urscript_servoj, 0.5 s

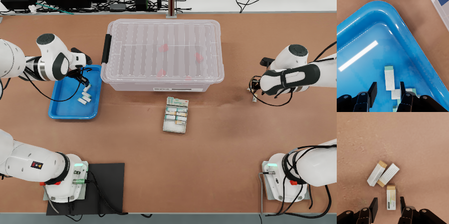R joints 22 3 -12 -156 4 158 22, 393 -456 59, -1 0 -100, -26 -97 0, 42. L joints -15 7 10 -147 -3 154 33, 448 496 66, -1 -2 -100, -57 -82 2, 42. Camera -82 21 1040, 35 1 -94, 0 -100 -1
servoj([0.3907, 0.0480, -0.2132, -2.7187, 0.0747, 2.7574, 0.3819]) # right
rq_move(136) # right
servoj([-0.2650, 0.1222, 0.1667, -2.5647, -0.0595, 2.6875, 0.5817]) # left
rq_move(135) # left

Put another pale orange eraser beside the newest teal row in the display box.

servoj([0.3951, 0.1081, -0.1967, -2.7389, 0.1395, 2.8379, 0.3411]) # right
rq_move(135) # right
rq_move(136) # left
